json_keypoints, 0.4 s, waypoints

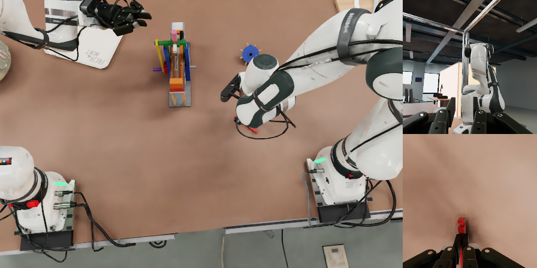R 206 -214 18, -11 9 -99, 73 -67 -14, 8. L 437 98 354, -47 -81 35, -87 50 0, 28. Camera -210 -24 1088, 33 -2 -94, -9 -100 -1
{"right": {"points": [219.2, -224.0, 137.2, 196.0, -204.4, 20.3, 216.3, -222.8, 16.5]}, "left": {"points": [493.0, 195.4, 312.3, 416.1, 109.8, 353.8, 457.8, 85.8, 353.8]}}

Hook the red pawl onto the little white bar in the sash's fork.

{"right": {"points": [225.9, -215.7, 189.2, 207.7, -195.8, 71.8, 222.4, -209.1, 69.0]}, "left": {"points": [467.6, 152.3, 331.3, 391.1, 66.4, 372.9, 432.8, 42.4, 372.2]}}
